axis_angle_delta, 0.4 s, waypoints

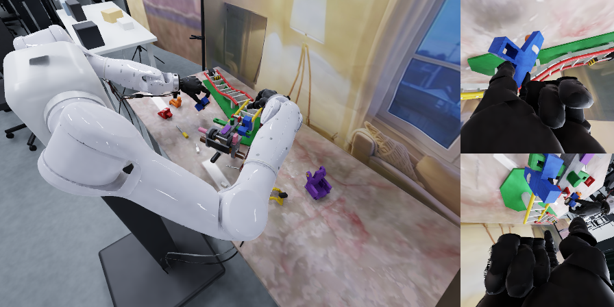R 523 -46 271, -35 81 -47, -94 -28 21, 39, tips -21 -126 181, -18 -177 185, -18 -134 104, -4 -136 98, 14 -135 95. L 476 278 132, 20 -60 -77, 98 16 13, 23, tips 12 137 193, 11 171 182, 1 131 108, 14 131 99, 30 132 94. Camera 39 -550 773, 39 54 -75, 81 -59 0

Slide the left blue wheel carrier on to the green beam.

right position: -1.5 -1.5 -2.8; rotation: 0.24 -0.87 0.42 16.5; gripper: 4.2; thumb: 0.0 0.0 0.0; index: 0.0 0.0 0.0; little: 0.0 0.0 0.0
left position: -3.3 -9.2 3.6; rotation: -0.95 -0.12 0.28 23.2; gripper: 1.0; index: 0.0 0.0 0.0
